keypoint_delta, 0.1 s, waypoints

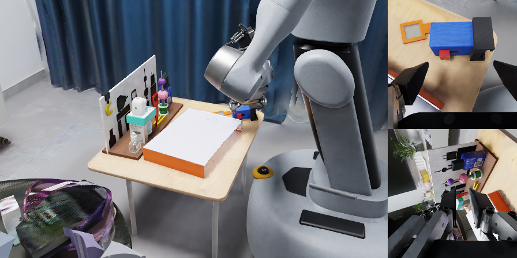R 99 546 1475, -89 40 -22, 42 91 -6, 19. L 183 699 1288, 3 77 63, 99 -9 7, 86. Camera 756, -1 51 86, 100 1 0

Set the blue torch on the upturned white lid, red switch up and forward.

R499499501498496499502505498 L502506503504499500495500500
